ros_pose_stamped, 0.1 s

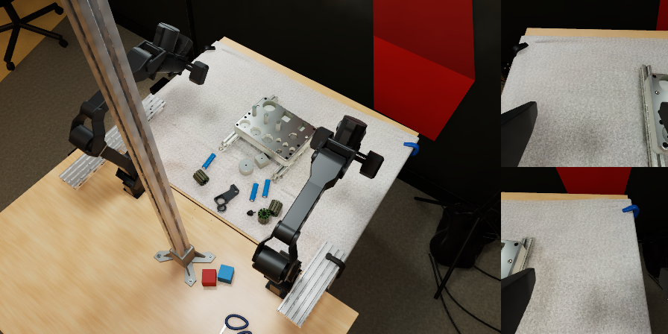R 346 -276 286, 76 2 -65, 3 -100 -1, 86. L 350 282 286, 77 0 -64, 0 -100 1, 86. Camera -339 -418 1217, 44 30 -85, 57 -82 0
right_pose: {position: {x: 0.3461, y: -0.2758, z: 0.2856}, orientation: {x: -0.908, y: -0.011, z: -0.418, w: 0.008}}
right_gripper: {position: 0.0860}
left_pose: {position: {x: 0.3501, y: 0.2816, z: 0.2865}, orientation: {x: 0.905, y: 0.003, z: 0.425, w: 0.002}}
left_gripper: {position: 0.0860}

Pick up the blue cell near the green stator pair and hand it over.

left_pose: {position: {x: 0.3476, y: 0.2723, z: 0.2808}, orientation: {x: 0.911, y: 0.008, z: 0.413, w: 0.015}}
left_gripper: {position: 0.0807}
